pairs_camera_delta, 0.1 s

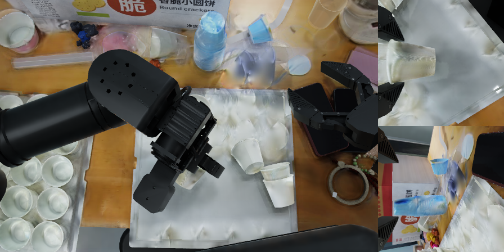R 225 -91 661, -57 -58 58, -78 61 -15, 84. L 19 67 708, 20 22 95, -80 -52 29, 67. Camera 798, 0 -24 -97

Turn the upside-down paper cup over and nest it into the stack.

R: grip=+1 | L: position x=+0 y=-19 z=-26 rotation rx=+8.7 ry=+5.3 rz=-1.3 grip=-7
